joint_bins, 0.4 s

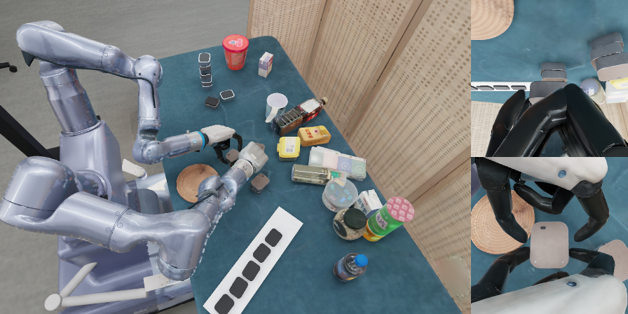R joints 55 -80 27 -84 -50 12 -14, 418 -37 104, -36 47 -81, 84 53 -7, 46, tips 8 92 122, -3 131 144, -13 80 91, -31 83 85, -46 81 73. L joints -105 -115 -31 -75 -36 103 10, 405 -17 103, 36 -58 -73, 85 53 0, 62, tips 14 88 125, 30 139 139, 33 73 86, 42 80 64, 58 79 56. Camera 252 -503 907, 17 50 -85, 95 -32 0

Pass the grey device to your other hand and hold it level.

128 128 128 128 128 128 128 62 128 128 128 128 128 128 128 128 128 128 128 128 128 128 128 128 128 128 129 128 127 128 63 127 131 125 128 123 128 128 128 128 128 128 128 128 128 128
